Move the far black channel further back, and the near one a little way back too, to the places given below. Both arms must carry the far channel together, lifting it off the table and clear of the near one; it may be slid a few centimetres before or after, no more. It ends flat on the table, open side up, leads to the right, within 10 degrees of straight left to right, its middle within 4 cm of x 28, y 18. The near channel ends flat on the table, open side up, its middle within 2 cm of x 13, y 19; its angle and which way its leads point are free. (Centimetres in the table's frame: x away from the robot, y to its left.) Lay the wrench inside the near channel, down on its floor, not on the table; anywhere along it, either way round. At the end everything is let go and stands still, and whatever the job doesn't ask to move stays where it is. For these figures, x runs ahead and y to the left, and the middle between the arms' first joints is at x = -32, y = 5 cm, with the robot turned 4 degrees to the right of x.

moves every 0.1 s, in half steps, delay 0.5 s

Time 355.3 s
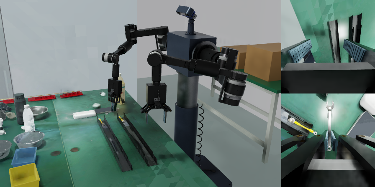C520 R456700730493599490422501563008 L522665598500600500401500484083

hold
hold
R502500494500496500492
R505500481500488500492
R509502463502478501492
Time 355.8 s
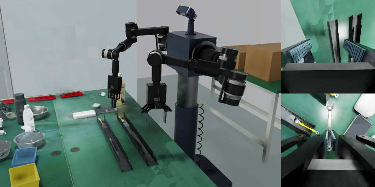C520 R456695730493599490422501563008 L522665598500600500401500484083

R516502444502468501492
R521500431501460498492
R529500421501456498492
R538502414500452500492
R548500409500448500492
R552500410500448500492
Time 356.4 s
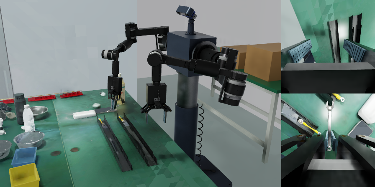C520 R457695725494599490415500552008 L522665598500600500401500484083

R557498414499450502492
R556498420499454502492
R555498431500458500492
R549498446498466499492
R538498460498474499492
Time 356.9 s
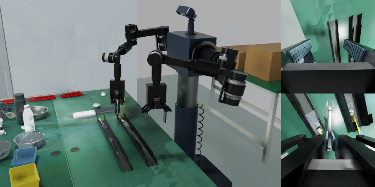C520 R465695703499599489401500510008 L522665598500600500401500484083

R521498476500484500492
R510500489
hold
hold
hold
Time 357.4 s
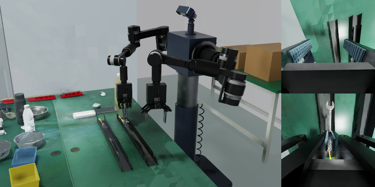C520 R478694686502599488404499472008 L522665598500600500401500484083

hold
R500512500
R497524501
R499516502
R500518500
R500524500
R500518500
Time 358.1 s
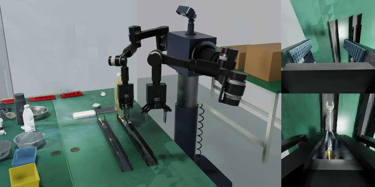C520 R480695684503599488405499467008 L522665598500600500401500484083

R500518500
R500524500
R502518501
R500518500
R500524500
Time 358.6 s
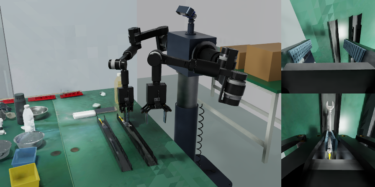C520 R480700684503599489405499467008 L522665598500600500401500484083

R502518501
R502512501
R501510498
R500510500
R500508500
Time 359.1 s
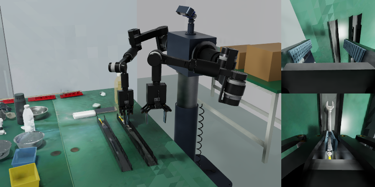C520 R480705684503599489405499467008 L522665598500600500401500484083

R500504500500500500514
R500502500500500500510
R500502500500500500509
hold
hold
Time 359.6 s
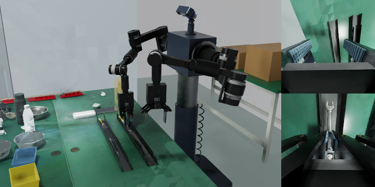C520 R480708684503599489406499467008 L522665598500600500401500484083

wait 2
R500488500
R500476500
R498472499
R500470500
R500470500
R500472500
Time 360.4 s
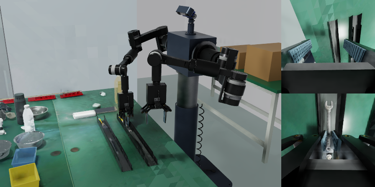C520 R480708684503599488406499467015 L522665598500600500401500484083

R498472499
R498470499
R499470502500500500540
R499472502500500500540
R498484499500500500540
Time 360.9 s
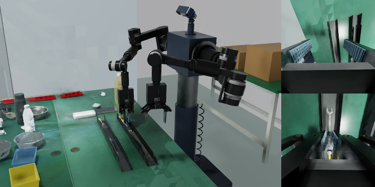C520 R481701684503599488406499467015 L522665598500600500401500484083

R500494500500500500539
R500500500500502500527
R500500500500500500516
hold
hold
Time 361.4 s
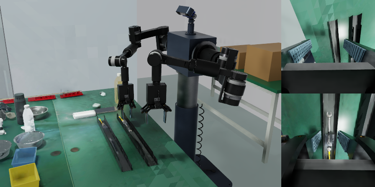C520 R480694684503599488406499467051 L522665598500600500401500484083

hold
R499496504
R495484515498504499500
R490466533498506499500
R486452550498508499500
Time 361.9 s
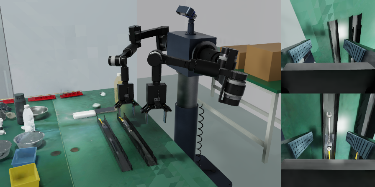C520 R480694684503599488406499467083 L522665598500600500401500484083

R488442564498510499500
R492434574498510499500
R502432584500510500500
R510434589500510500500
R517440589500510500500
R521450584500510500500
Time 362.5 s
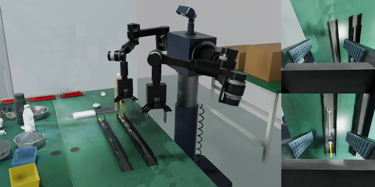C520 R479686692503599487404499472083 L522665598500600500401500484083

R523460572500508500500
R520470556
R514482533500502500500
R506494513
hold
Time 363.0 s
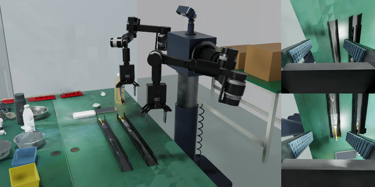C520 R482670713503599486402500481083 L522665598500600500401500484083

hold
hold
hold
hold
hold
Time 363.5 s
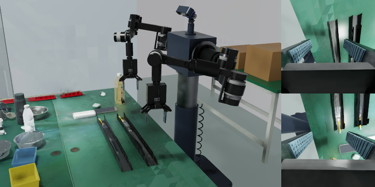C520 R486665723502599487401500484083 L522665598500600500401500484083

hold
hold
hold
hold
hold
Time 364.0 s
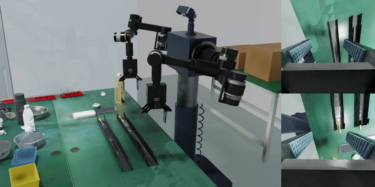C520 R486665723502599487401500484083 L522665598500600500401500484083

hold
hold
hold
hold
hold
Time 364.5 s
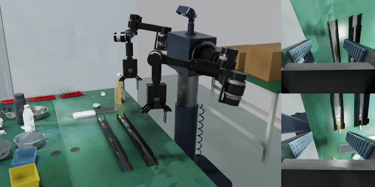C520 R486665723502599487401500484083 L522665598500600500401500484083

done
